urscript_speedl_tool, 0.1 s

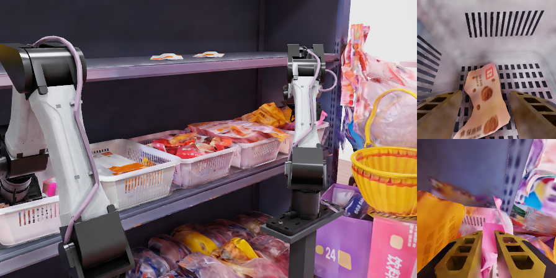R 381 283 1466, 54 40 74, 80 4 -60, 14. L -466 376 898, -45 61 65, 82 -1 58, 63. Camera 412, 0 25 97, 100 0 0

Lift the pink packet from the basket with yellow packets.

speedl(in_tool([0.021, 0.003, -0.001, 0.00, 0.12, -0.07]), a=5) # right
rq_move(219) # right
speedl(in_tool([0.000, 0.000, 0.000, 0.00, 0.00, 0.00]), a=5) # left
rq_move(84) # left
